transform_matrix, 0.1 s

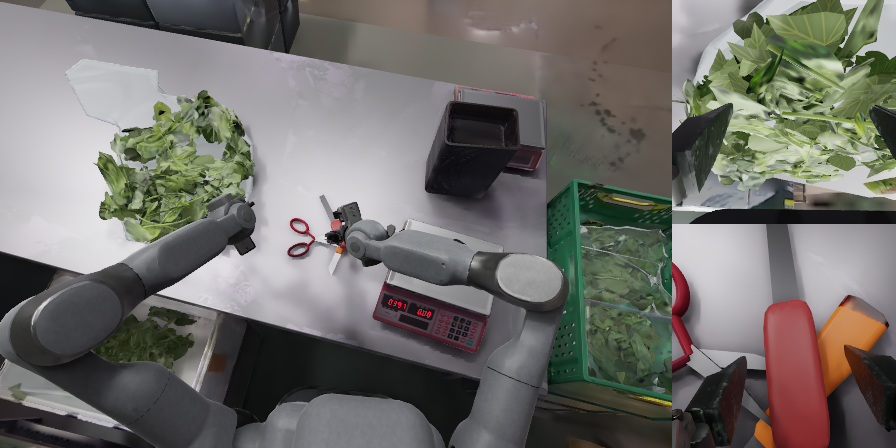R 580 81 42, 45 26 -86, 49 -87 0, 67. L 545 421 161, 46 41 -79, -67 74 0, 88. Camera 103 37 1076, 43 5 -90, 12 -99 0
right matrix: 0.747 0.492 0.448 0.580 0.420 -0.871 0.256 0.081 0.516 -0.003 -0.857 0.042; gripper: 0.067
left matrix: -0.582 -0.672 0.458 0.545 -0.530 0.740 0.414 0.421 -0.617 -0.002 -0.787 0.161; gripper: 0.088

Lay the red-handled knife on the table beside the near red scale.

right matrix: 0.749 0.492 0.444 0.579 0.418 -0.871 0.259 0.083 0.514 -0.008 -0.858 0.037; gripper: 0.062
left matrix: -0.583 -0.672 0.456 0.545 -0.530 0.740 0.414 0.421 -0.616 0.000 -0.788 0.160
